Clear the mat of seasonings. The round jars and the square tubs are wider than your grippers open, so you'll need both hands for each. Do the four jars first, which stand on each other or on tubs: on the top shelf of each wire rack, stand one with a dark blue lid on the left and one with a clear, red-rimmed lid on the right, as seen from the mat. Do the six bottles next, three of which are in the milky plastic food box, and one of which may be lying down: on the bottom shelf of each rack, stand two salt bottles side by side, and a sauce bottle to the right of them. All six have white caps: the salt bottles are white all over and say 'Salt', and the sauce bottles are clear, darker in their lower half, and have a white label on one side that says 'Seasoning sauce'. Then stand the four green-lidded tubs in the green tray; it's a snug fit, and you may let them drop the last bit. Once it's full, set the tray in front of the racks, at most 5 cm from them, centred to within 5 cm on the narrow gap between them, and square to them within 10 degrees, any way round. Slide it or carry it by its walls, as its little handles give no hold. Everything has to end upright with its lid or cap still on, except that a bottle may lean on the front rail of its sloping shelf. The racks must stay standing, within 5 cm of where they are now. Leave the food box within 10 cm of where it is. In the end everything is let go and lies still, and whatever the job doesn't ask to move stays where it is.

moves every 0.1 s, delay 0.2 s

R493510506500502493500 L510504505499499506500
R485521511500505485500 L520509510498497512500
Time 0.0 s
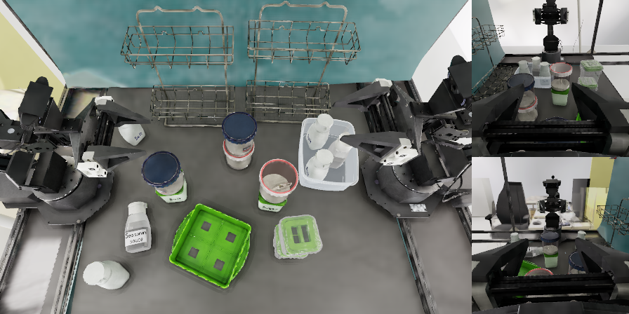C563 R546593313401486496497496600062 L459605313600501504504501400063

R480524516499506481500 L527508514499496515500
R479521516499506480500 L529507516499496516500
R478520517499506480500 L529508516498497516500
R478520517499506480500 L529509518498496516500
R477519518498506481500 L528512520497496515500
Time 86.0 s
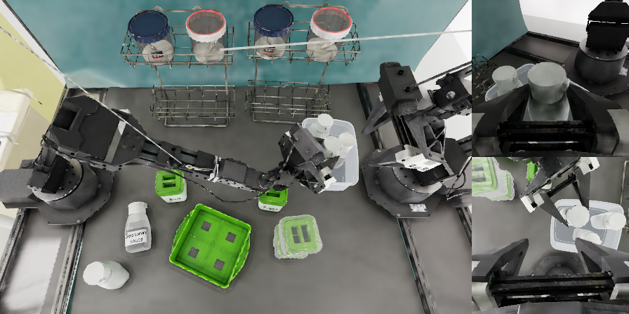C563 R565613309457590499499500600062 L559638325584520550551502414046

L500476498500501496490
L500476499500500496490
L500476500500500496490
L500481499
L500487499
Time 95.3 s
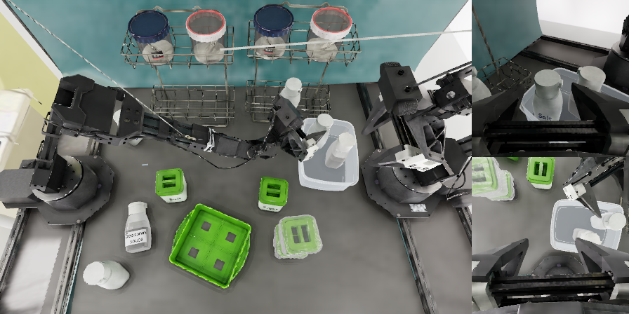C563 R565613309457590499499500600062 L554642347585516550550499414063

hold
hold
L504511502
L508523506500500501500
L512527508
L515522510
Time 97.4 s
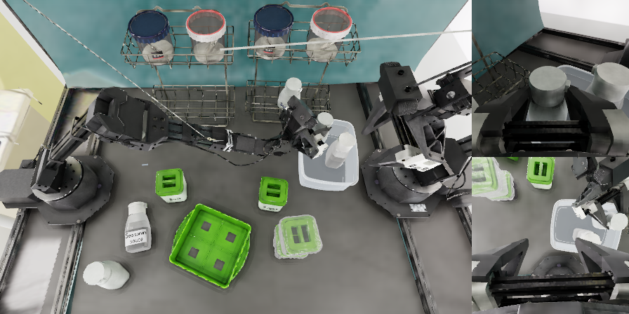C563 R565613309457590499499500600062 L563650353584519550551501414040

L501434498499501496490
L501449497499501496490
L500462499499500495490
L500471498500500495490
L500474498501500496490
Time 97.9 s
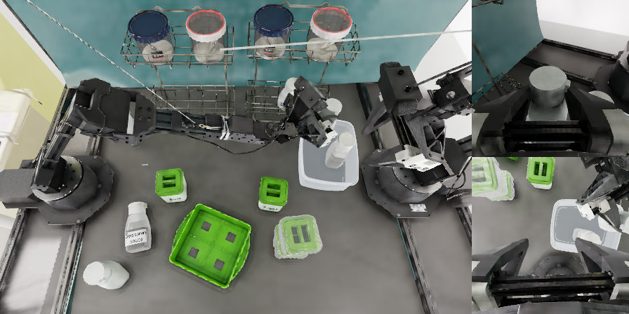C563 R565613309457590499499500600062 L564637353585520549550501414040

L500474498500500496490
L500474499501500496490
L500477499501500496490
L500487499
L500494498
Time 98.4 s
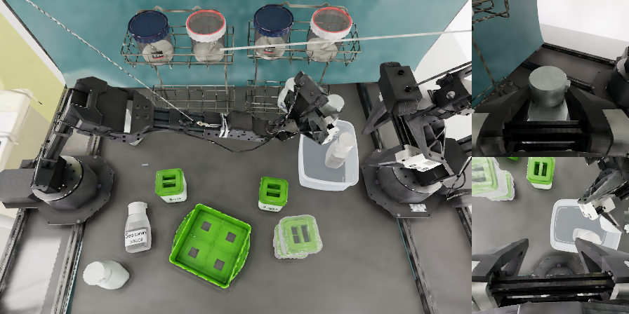C563 R565613309457590499499500600062 L564632353585517550551500414040

hold
hold
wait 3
L487493504500493500490
L474486507500487500490
L476490505500489500490
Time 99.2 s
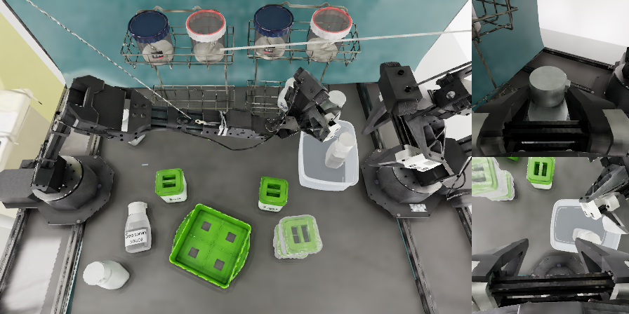C563 R565613309457590499499500600062 L563630353584516551552499414040

L473495504500488501490
L467500505499485502490
L471501503499487502490
L469503502500487503490
L464508501501485503490
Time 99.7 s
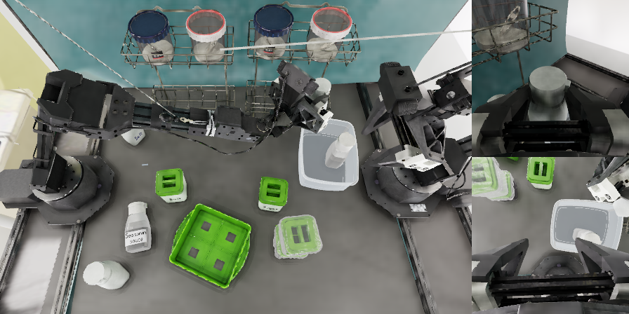C563 R565613309457590499499500600062 L550621357571514569570497428040

L465508500501486503490
L465512501501484503490
L463517503501482503490
L463527505501480504490
L465534506501479505490
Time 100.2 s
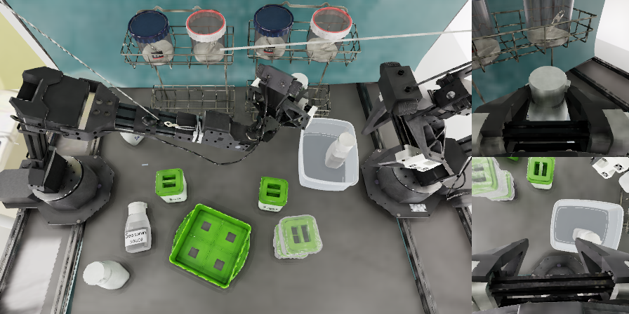C563 R565613309457590499499500600062 L535620359552513584585498448040

L478532504501486505490
L482532511501487505490
L481528518502485504490
L485525531502488504490
L491521540502492504490
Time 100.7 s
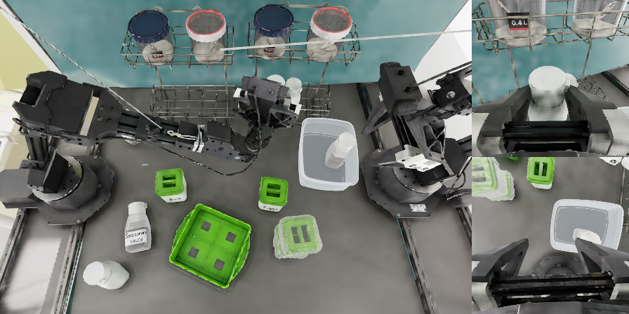C563 R565613309457590499499500600062 L524625362529512595596499471040

L495520535502495504490
L499519535502497504490
L504519534501500504490
L505518525501501504490
L503525522501500504490
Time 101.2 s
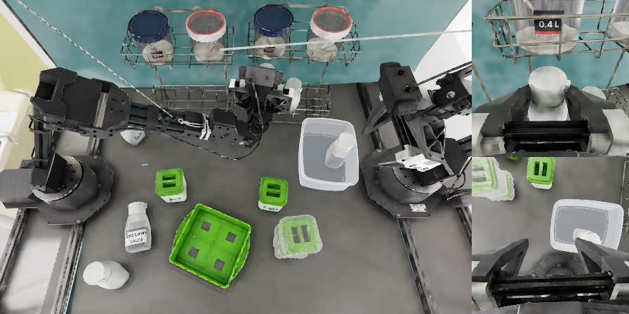C563 R565613309457590499499500600062 L521626376522511597598498478040

L502530519501500504490
L503529512500501504490
L501529506500501505490
L501530501501501505490
L500533498501501505490
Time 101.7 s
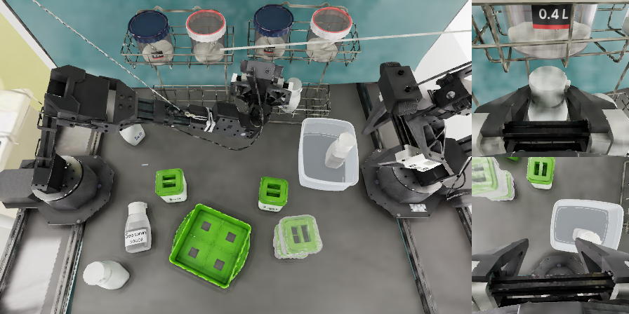C563 R565613309457590499499500600062 L522630382522511597598498478039

L499532498500500506490
L499530498500500506490
L499529496500500505490
L499529494500501504490
L500527494500501505490
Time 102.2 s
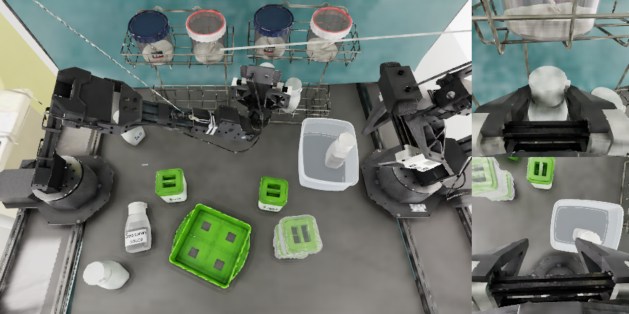C563 R565613309457590499499500600062 L521634382522511597598497479039

L501527495500501505490
L501528496501501505490
L500526498501501505490
L500523498501501505490
L499522498500501505490
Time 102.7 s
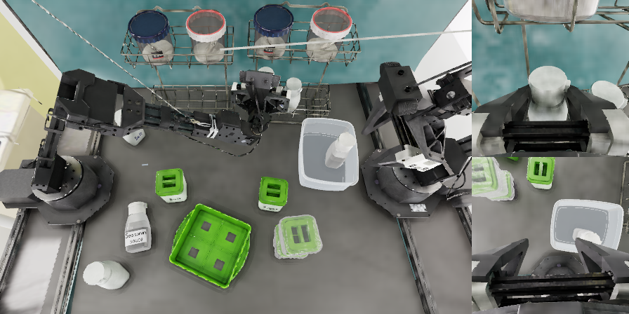C563 R565613309457590499499500600062 L522636381522511597598496479039

L499522498500501505490
L499522498500501505490
L499521498500501506490
L500517498500501505490
L501509498
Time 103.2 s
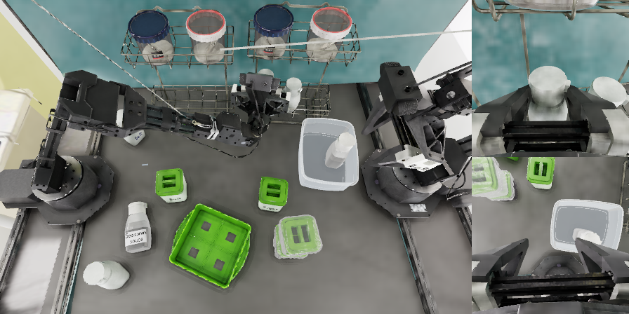C563 R565613309457590499499500600062 L521640381522511597598498478039

L500504498
L500502499
hold
hold
hold
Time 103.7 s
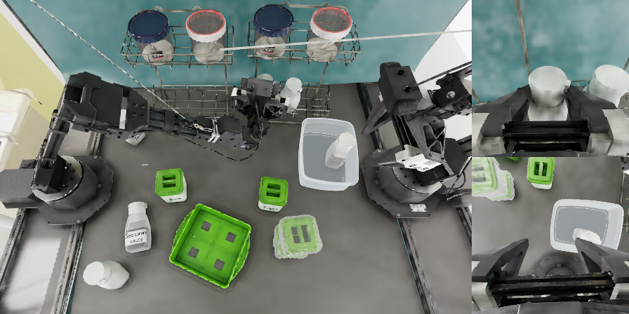C563 R565613309457590499499500600062 L521642380522512597597500478039

hold
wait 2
L499504499501500501521
L499509498501500502521
L498505498500500501514
L498503499
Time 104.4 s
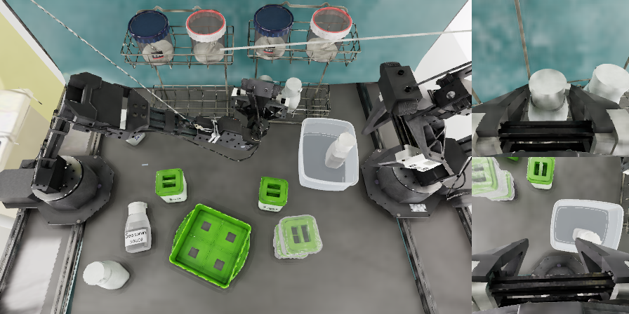C563 R565613309457590499499500600062 L521642380522511597597501477051

L496493492499499499500
L493485485
L491480475
L490476469498500498500
L484483466494500498500
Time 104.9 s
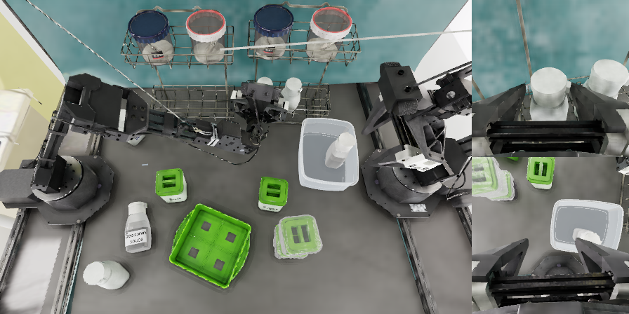C563 R565613309457590499499500600062 L520641377522511597597503478059

L479488465489500497500
L481493474490499497500
L478497476488500497500
L474501475485500497500
L474500473484500497500
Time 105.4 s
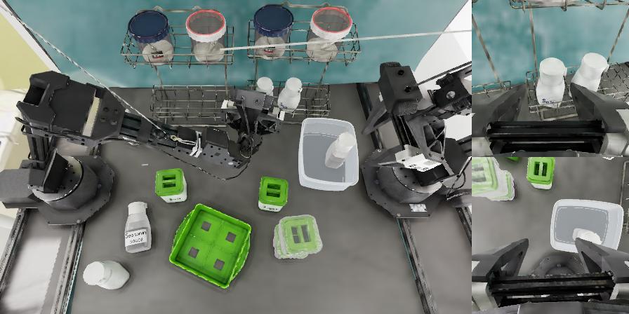C563 R565613309457590499499500600062 L514636362523520595597498477059

L474501470484500497500
L472502469484500497500
L470503469484500497500
L470503468484501496500
L469504468484501497500
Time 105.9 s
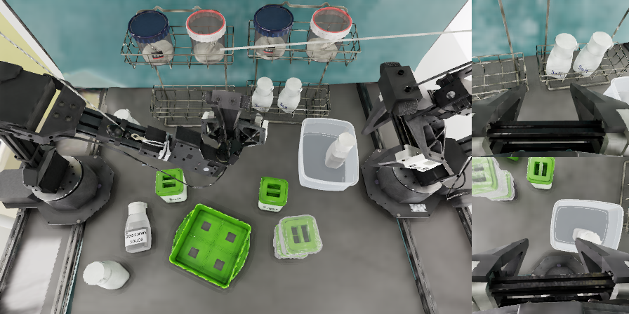C563 R565613309457590499499500600062 L503636348525540588597489477059

L468504469484501498500
L478504480489501498500
L478504479490501498500
L473506477488501499500
L470505470486502498500
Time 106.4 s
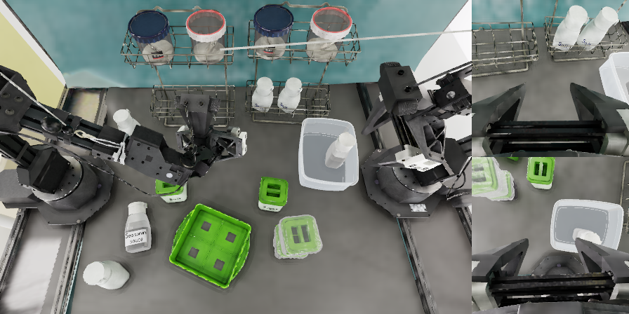C563 R565613309457590499499500600062 L492635337529554579596481478059

L478506477490502499500
L477507479490502500500
L473508477489502500500
L469507472487503499500
L477507478490503499500
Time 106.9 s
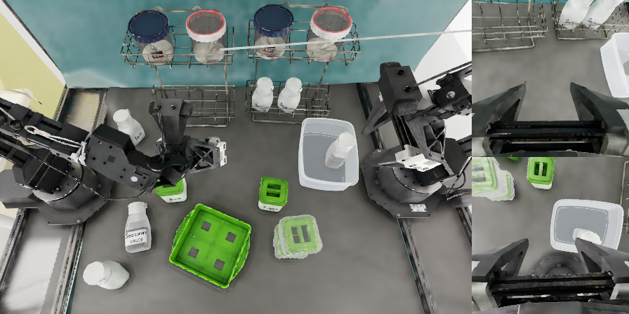C563 R565613309457590499499500600062 L482635326534565568594474478059

L476510479489502500500
L472513477487502501500
L468513473485502500500
L477512481490501501500
L477514483489500502500
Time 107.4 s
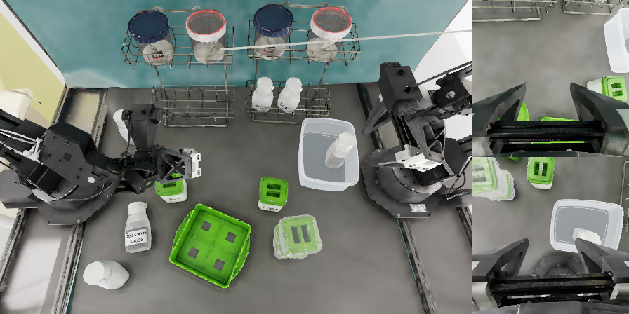C563 R565613309457590499499500600062 L472636317539573556592468478059

L472518482486500503500
L468520479485500503500
L467523479484498504500
L466526480484497505500
L469525482485497506500
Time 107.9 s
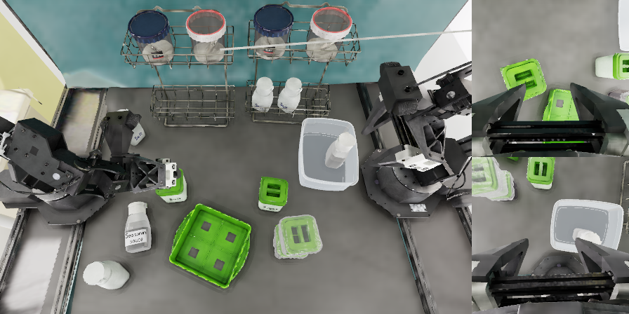C563 R565613309457590499499500600062 L459641307539583539592464484059

L468526483485496507500
L466528483483494508500
L471525486486494507500
L474524489488492507500
L476524490489492508500
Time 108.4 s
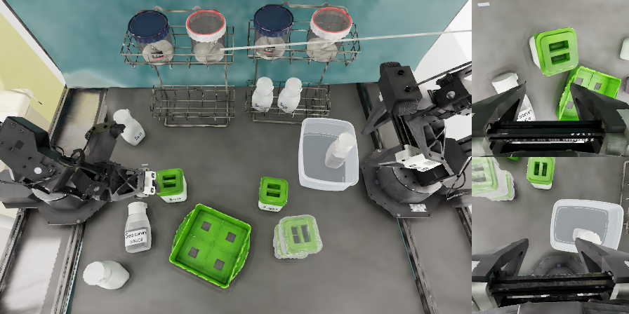C563 R565613309457590499499500600062 L446649300532592521594467497059

L477524491489492508500
L483519494492494507500
L485517496494494507505
L487516497495493507505
L488515497495493506500
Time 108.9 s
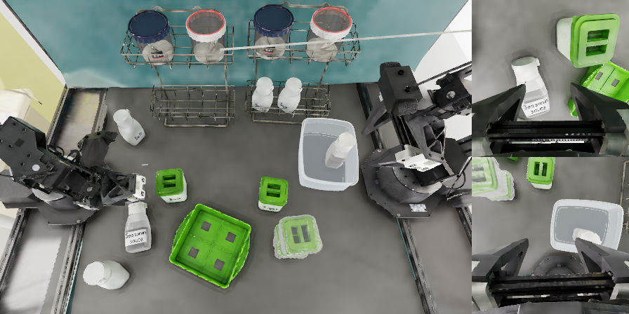C563 R565613309457590499499500600062 L439654297526596511596473507060

L490515498496494506500
L491514499496494505500
L491513499496494505500
L491513499496494506500
L491512499497494506500
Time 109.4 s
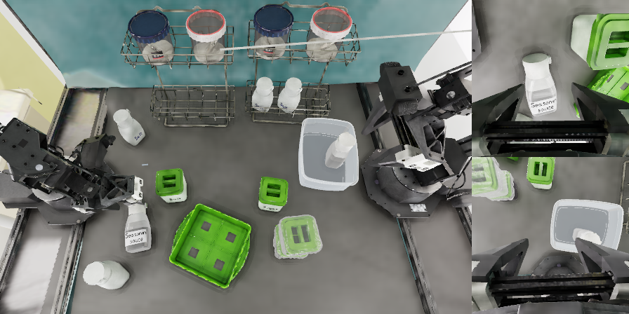C563 R565613309457590499499500600062 L435658295521598506597478514063

L494511500498495505500
L495509500499496504500
L496509501499497504500
L496508501500497503500
L497508501500497503500
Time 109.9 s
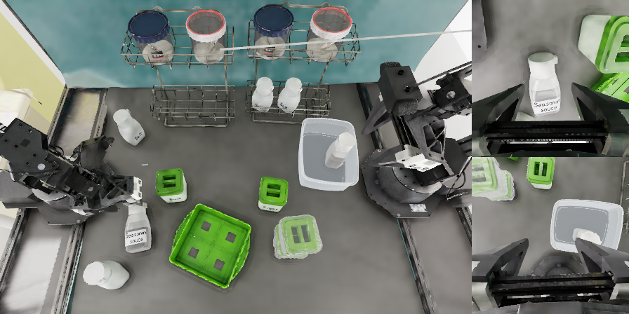C563 R565613309457590499499500600062 L434659295519598504597480517063

L497507500500498504500
L497506500500498503500
L498504501
hold
hold
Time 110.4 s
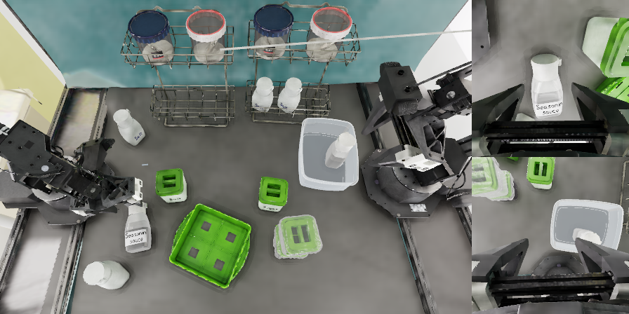C563 R565613309457590499499500600062 L433660295517598505597483519063

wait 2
L498512502500500501500
L496524503501500502500
L498527503
L500525502
L502523502
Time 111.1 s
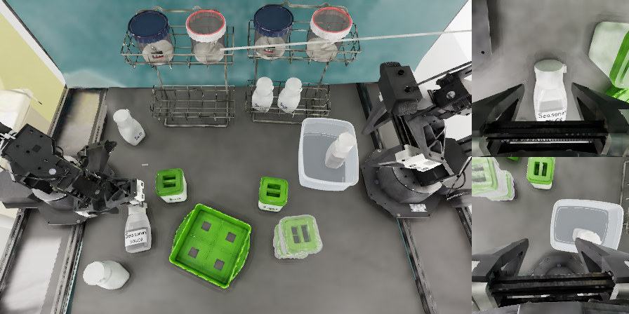C563 R565613309457590499499500600062 L432666296515599505597484520063

L503521501
L502518501500500500495
L502516501500500500495
L501509501500500500466
L500504501500501500469
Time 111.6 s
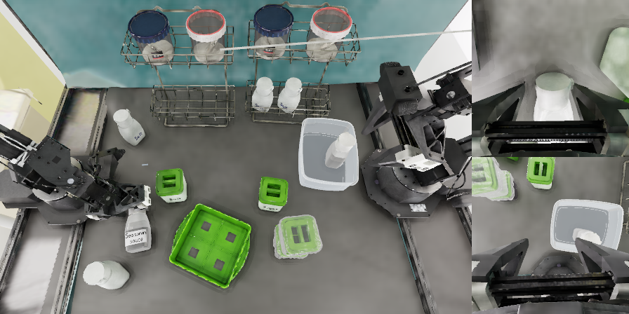C563 R565613309457590499499500600062 L432675296514599505597485520060

L501500501501501499481
L500499501501501500488
L498500501501501500488
L499500500501501500488
L502484498500501499490
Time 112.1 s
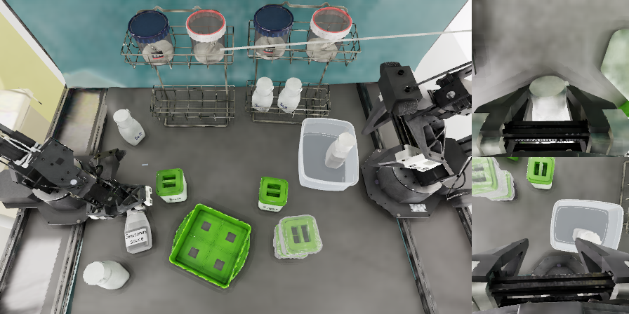C563 R565613309457590499499500600062 L433676296515599505597485520039

L505468496499501498490
L507455494498501497490
L506449495498501497490
L504465496
L504481497
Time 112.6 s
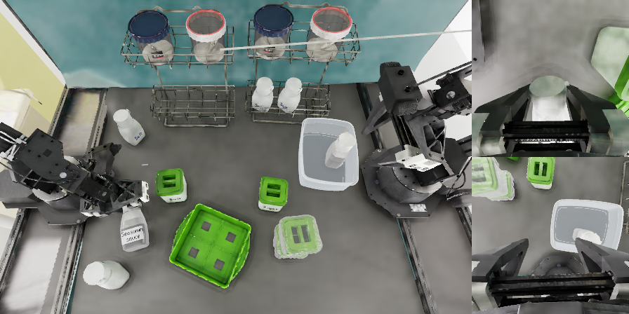C563 R565613309457590499499500600062 L433665296515599505597485521039

L505491496
L505493496
L505493496
L505493496
L504495497
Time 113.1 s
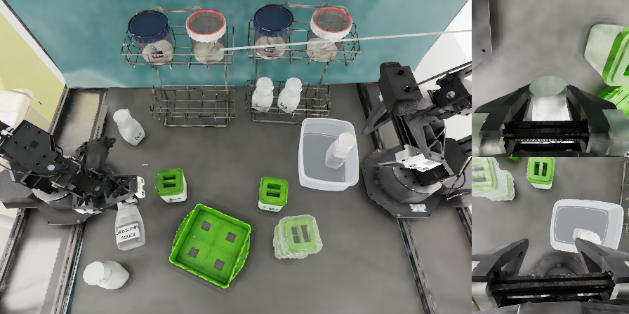C563 R565613309457590499499500600062 L433661296515599505596485521039

L502497498
L501499498
hold
hold
hold
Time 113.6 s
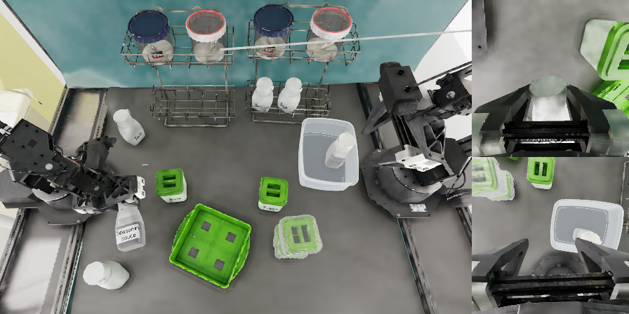C563 R565613309457590499499500600062 L434660295516599504597483520039

hold
L510489507506503497490
L519477514511505495490
L528468522516506493490
L531465527520505493490
L533464532522502494490
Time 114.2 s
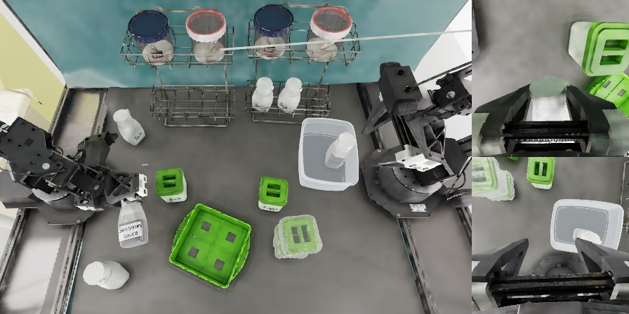C563 R565613309457590499499500600062 L439654299521597513596477513039

L534465534523500495490
L534466537523497496490
L532468540523495497490
L529472541521493498490
L525477539519492499490
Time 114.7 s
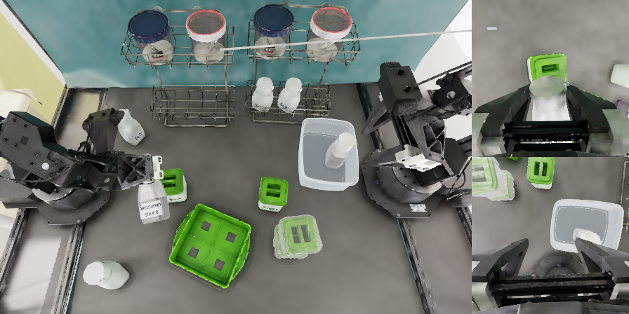C563 R565613309457590499499500600062 L454639312528586543595468502039

L521481533515493499490
L519483534515492500490
L520483536515492501490
L518484535514491501490
L518485535515491502490
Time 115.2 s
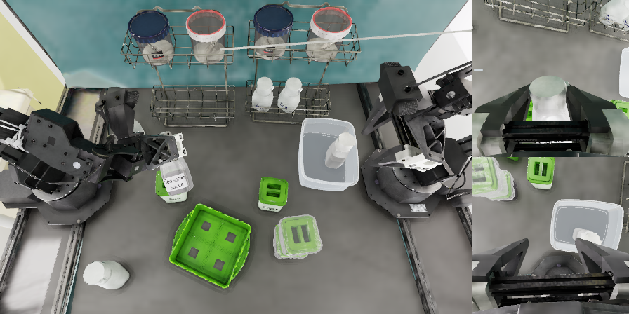C563 R565613309457590499499500600062 L463632325523574563595468503039

L519484537518492503490
L514487530514494502490
L514488530516494503490
L517487531519494504490
L518487532522494505490
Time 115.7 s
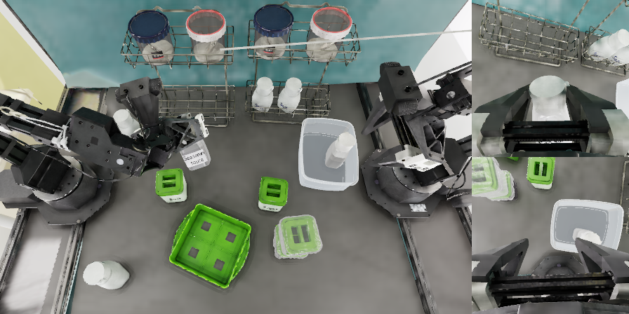C563 R565613309457590499499500600062 L471628338512559580596472506039

L517488532522495506490
L515489528523496507490
L514491525523497508490
L512492521523498508490
L511493519522499508490
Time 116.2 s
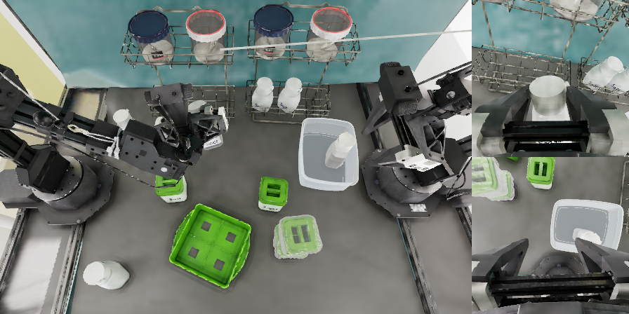C563 R565613309457590499499500600062 L479626349502532595598483504039

L510493520522500508490
L510494522522500508490
L509494531519500506490
L507494540516500504490
L503493534511500502490
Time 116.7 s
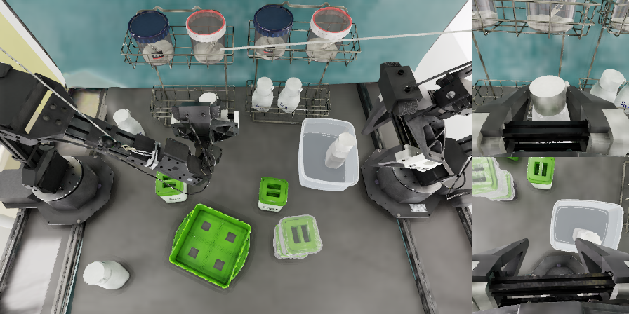C563 R565613309457590499499500600062 L485628357501503600600497499039

L500493536506499500490
L501494537504500499490
L500500534503500498490
L498506531
L498511516
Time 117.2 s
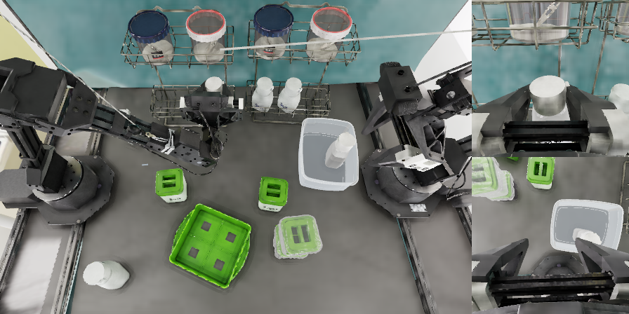C563 R565613309457590499499500600062 L487629372501495600600500499039

L498513505501500500490
L497511499
L497504499
L496502498
L496502497
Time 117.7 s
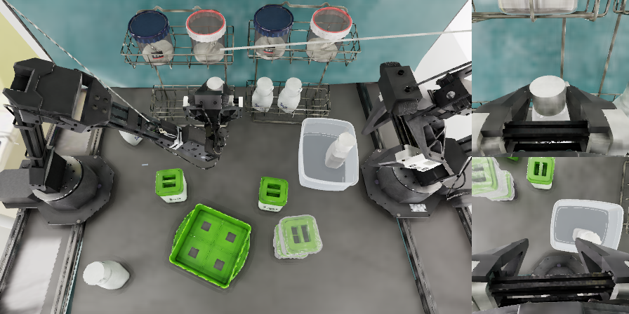C563 R565613309457590499499500600062 L486636376501495600600500499039

L497504496
L497502496
L497502497
L498502497
L498503497
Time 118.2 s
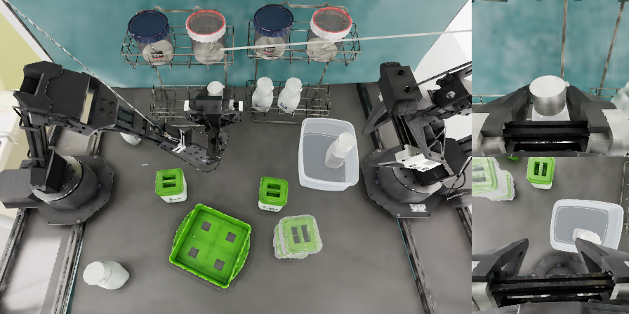C563 R565613309457590499499500600062 L486639375500495600600500500039

L498503498
L498502498
L498502499
L497502499
L497502499
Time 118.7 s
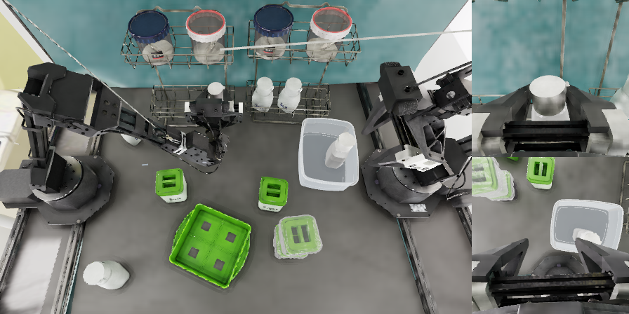C563 R565613309457590499499500600062 L487640375501493600600500499039

L497502499
L497502499
L497502499
L498501499
L498501499
L498501500
L498501500
L498501500
L497501501
L498501500
L498501501
L498501501
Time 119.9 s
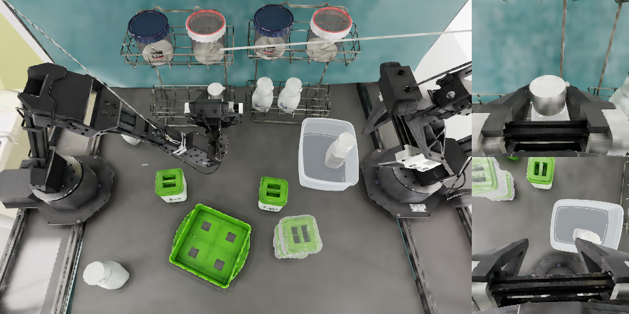C563 R565613309457590499499500600062 L487640375501493600600499499039

hold
L498501501
L496504500500499502522
L495506499500499503522
L496502500500499502515
L499493501
L500485494502500498500
L500478486502500497500
